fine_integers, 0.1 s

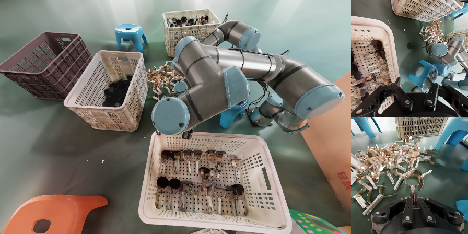R 596 73 65, -6 -57 -82, -99 11 -1, 8. L 586 489 367, -31 -44 -84, -21 -83 52, 78. Camera 679 757 837, -4 -52 -85, -100 7 0
59555,7291,6522,17565,-19629,5609,849,58571,48931,36662,25781,-3952,-3453,7821

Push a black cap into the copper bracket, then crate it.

59732,7681,12343,18840,-21995,3897,19,61664,40519,36851,22755,-10787,-1877,7845
